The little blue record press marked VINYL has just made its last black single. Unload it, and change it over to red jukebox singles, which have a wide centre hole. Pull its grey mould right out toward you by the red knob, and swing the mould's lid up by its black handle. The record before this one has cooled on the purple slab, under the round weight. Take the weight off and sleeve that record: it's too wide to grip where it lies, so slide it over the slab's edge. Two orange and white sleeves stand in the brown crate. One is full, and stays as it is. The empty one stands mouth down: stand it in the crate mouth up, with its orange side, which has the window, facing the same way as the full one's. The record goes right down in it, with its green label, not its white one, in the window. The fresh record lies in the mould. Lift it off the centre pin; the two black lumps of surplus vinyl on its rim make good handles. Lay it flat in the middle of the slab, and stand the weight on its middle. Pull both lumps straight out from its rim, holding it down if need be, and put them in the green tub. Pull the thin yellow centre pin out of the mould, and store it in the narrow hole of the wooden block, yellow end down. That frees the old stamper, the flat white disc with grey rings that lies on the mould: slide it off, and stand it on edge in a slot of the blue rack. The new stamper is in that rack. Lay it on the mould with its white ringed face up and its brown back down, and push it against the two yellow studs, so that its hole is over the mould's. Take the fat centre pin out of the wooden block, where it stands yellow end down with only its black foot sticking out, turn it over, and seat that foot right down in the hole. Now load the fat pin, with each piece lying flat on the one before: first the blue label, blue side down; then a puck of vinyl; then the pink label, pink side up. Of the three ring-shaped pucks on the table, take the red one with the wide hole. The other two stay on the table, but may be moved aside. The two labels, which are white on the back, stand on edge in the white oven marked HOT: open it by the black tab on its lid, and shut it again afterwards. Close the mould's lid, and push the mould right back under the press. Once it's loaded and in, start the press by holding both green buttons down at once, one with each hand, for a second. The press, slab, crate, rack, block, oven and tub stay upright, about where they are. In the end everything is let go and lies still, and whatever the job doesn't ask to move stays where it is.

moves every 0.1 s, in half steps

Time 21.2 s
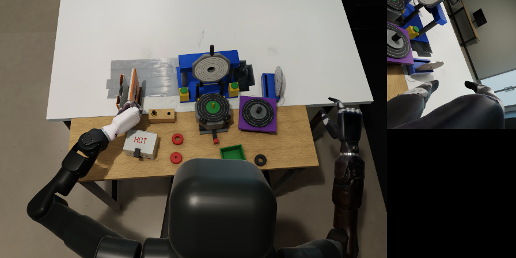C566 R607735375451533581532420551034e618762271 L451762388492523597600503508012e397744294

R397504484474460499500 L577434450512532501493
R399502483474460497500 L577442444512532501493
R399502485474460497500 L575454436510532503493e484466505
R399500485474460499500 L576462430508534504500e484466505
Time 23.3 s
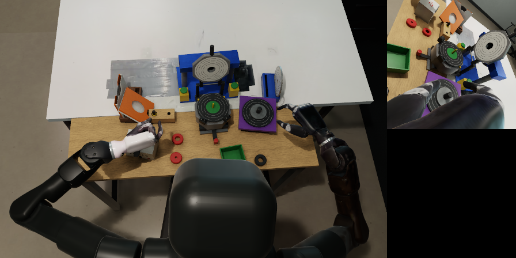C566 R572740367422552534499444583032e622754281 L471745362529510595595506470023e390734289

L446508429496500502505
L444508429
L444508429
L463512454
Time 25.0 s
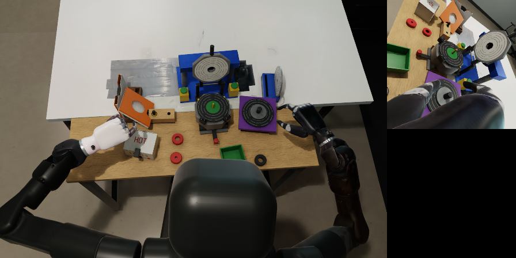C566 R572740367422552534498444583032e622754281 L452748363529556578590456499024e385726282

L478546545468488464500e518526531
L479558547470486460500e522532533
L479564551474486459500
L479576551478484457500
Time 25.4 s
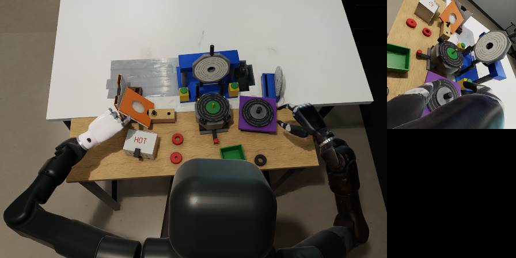C566 R572740367422552534498444583032e622754281 L447758372539560570572433518024e389734287

L481588549478484455500
L492560528485490475500e531540524
L503526510494496492500e511508513
L504496502
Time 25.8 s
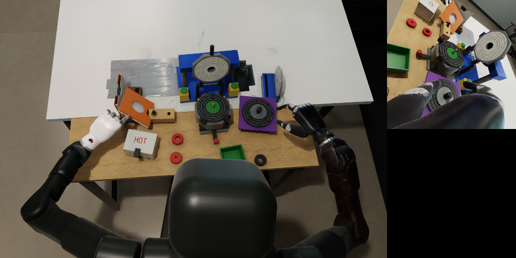C566 R572740367422552534498444583032e622754281 L446769376544561566560425529024e395742291

L500492504
L500496502
L500496502
hold
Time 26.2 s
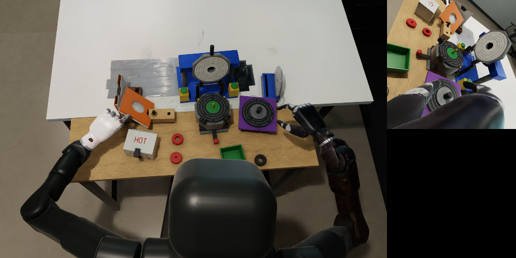C566 R572740367422552534498444583032e622754281 L446768376544560567560425528024e395742291

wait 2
L505508510
L511516521
L517520527
L521522525
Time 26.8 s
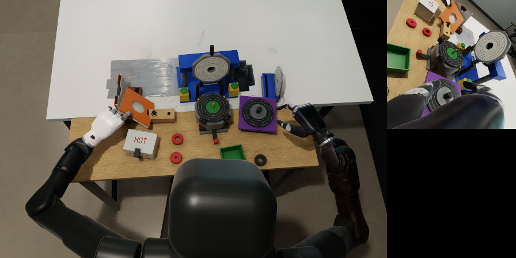C566 R572740367422552534498444583032e622754281 L447770380543559568560425528024e397743294

L517514515e513498525
L510506505e505492514
L504500502
hold
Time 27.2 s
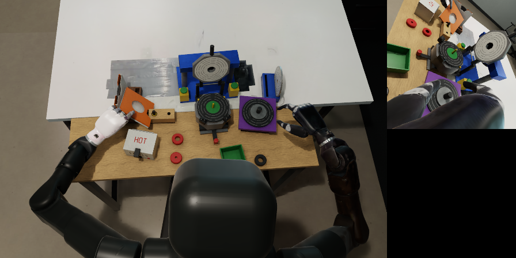C566 R572740367422552534498444583032e622754281 L449771381545559567560425527024e399743297

hold
L500502500500500500473
L500500502500500500473
L498502502500500502493
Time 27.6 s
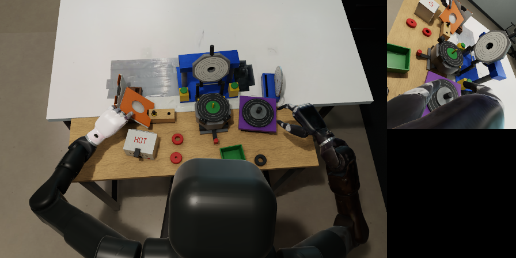C566 R572740367422552534498444583032e622754281 L449771381545559567560425527012e398743297

L498502500500500500493
L500500500500500500493
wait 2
L500486498
L500474494
L497454490
L497440488
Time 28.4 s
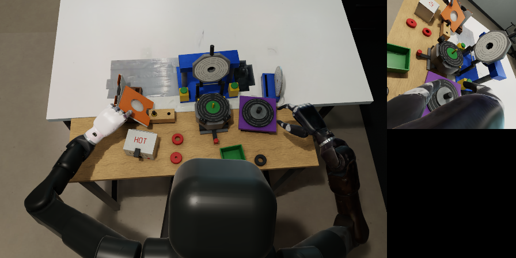C566 R572740367422552534498444583032e622754281 L449766381544560567560425528012e396740296

L499432486
L499432486e469446488
L499458490e480460495
L500482496
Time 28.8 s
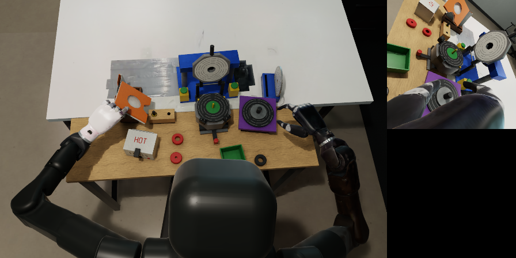C566 R572740367422552534498444583032e622754281 L448757379544560567560425528012e391733294

L502494500
L504496500
L504496500
L502496500
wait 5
L537486480485506487493
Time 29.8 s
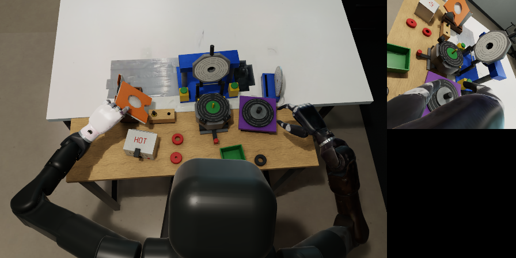C566 R572740367422552534498444583032e622754281 L449756378545560566559424529012e391732294

L574474462473514473493
L597466449468522468493
L597466449468522466493
L597464449468522466493
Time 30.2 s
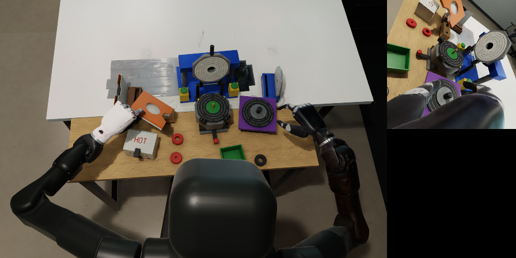C566 R572740367422552534498444583032e622754281 L465749370565561546544421542012e392732294

L599466449468522466493
R467514490503494510500 L601464448470522466493
R435528477507488520500 L601464448468522466493e523520527
R414538467506486530500e430576474 L599466449468522466493e530526528
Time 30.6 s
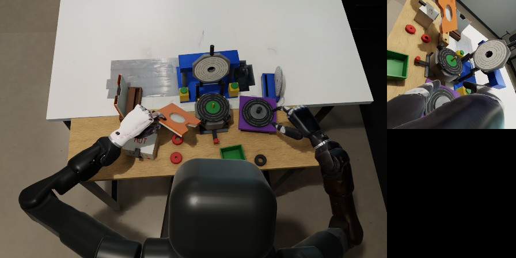C566 R565741365417545532499441581032e618759279 L484741361584550522531423556012e396736298

R410538459504486534500e422578466 L599466449468522468493
R411528453506488540500 L599466449468522466493
R413520449508488544500 L601464448468522464493
R419512444506490546500 L601464448468522464493
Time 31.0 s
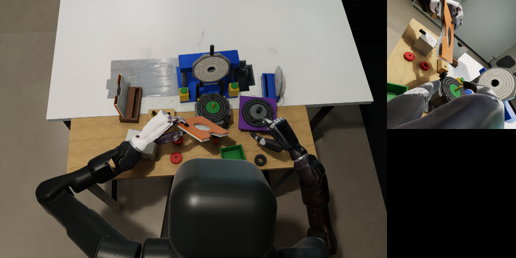C566 R549744357406521527508436576032e604771272 L501734352595531501521432570012e403743304

R427504444503492548500 L601464446468522466493
R456502464500496532500 L564476465483514479493e549546511
R481504485499498514500 L525488483496506492493e524526501
R496500498 L502496498
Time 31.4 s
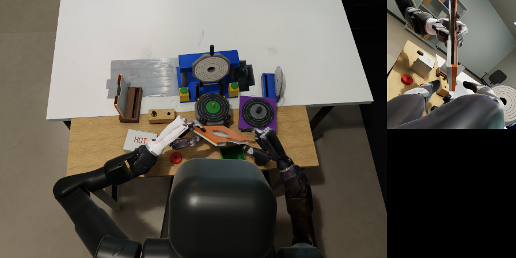C566 R541744351403504523516437576032e594777266 L512730347598519490520438576012e411750307

hold
hold
hold
hold
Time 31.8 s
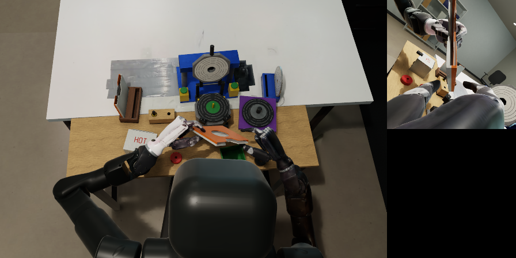C566 R541744351403504524516437576032e593778266 L512730347598519491519438576012e411751306

hold
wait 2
R490500505
R478500509498502500500
R473500511
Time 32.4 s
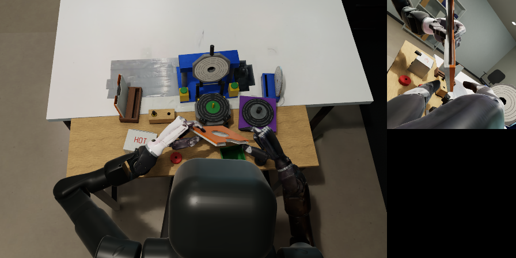C566 R539745352403503525517438576032e592778267 L512730347598519491519438576012e411751306

R468498508
R470498508
R472498507
R482498505
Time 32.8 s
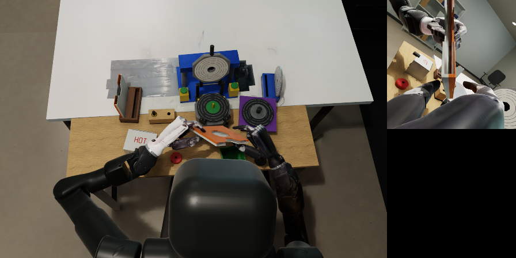C566 R535744353403503524517438576032e588779269 L512730347598519491519438576012e411751306

R492498502
hold
hold
hold
R498502500500500500471
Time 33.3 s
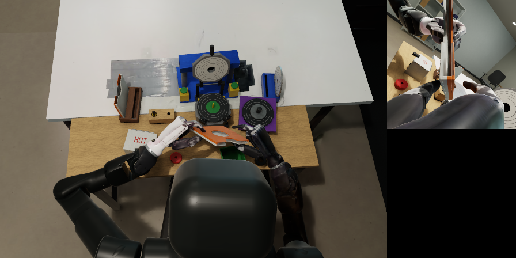C566 R534744353403503524517438576032e588779269 L512730347598519491519438576012e411751306

R498502500500500500471
R500500500500500500494
R502500500500500500494
R500500500500500500494
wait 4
L500500500500500500522
L500500502500500500522
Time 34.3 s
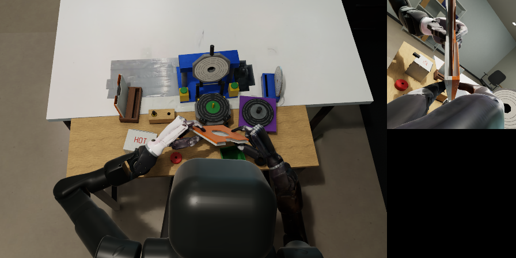C566 R533744353403503524517438576012e588779269 L512729347598518491519438576012e411751306

L500500500500500500512
L498500502500500500505
hold
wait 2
R514522501501488482494 L486496501
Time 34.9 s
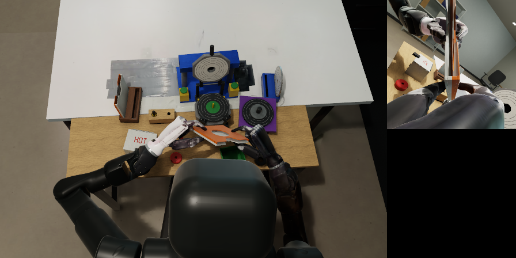C566 R533744353403503524517438576012e588779269 L512730347598519490519438576023e411751306

R526540501500476464494 L470494504
R538550506499474450494 L460494508
R540554508501474444493 L453488513
R536546508501480446493 L455490512
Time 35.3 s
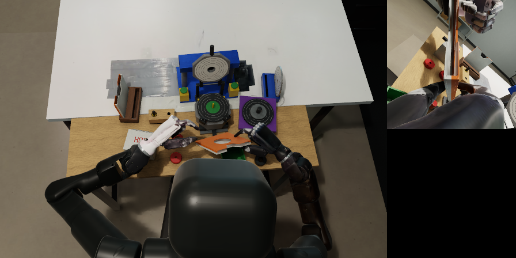C566 R538755352405530506486438577012e602772276 L506728347598518489520437575023e407748304

R530536508503484446493e579432548 L456496510
R520530503503486444493e567432546 L462502498521494509500
R518528503501490442493 L465508484543490516500e478502467
R492482500498492454493 L469508480549490515500e480506465
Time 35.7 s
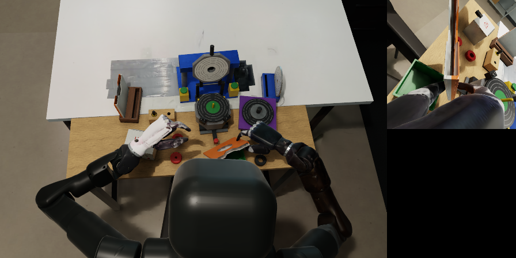C566 R542764352425566496455454576012e613759286 L499728345596527497523424561023e402745299

R466442494492494464493 L471508480547490516500
R454400500489494487493 L475508479549492515500
R452378507486496505493 L477506481549492515500
R473416511494498504493 L481508483549492513500
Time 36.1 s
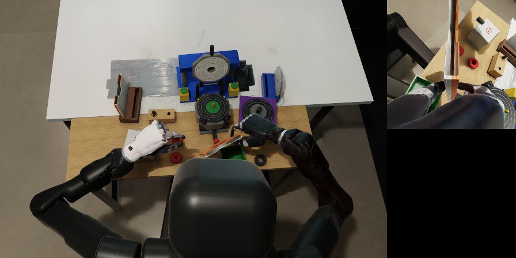C566 R536752351431571486451468581012e612751299 L495730340593535512529411535023e399745295

R486458507 L481506483551494513500
R496490500 L485506483551494513500
L487506487551494511500
L491508486549496511500e488478503
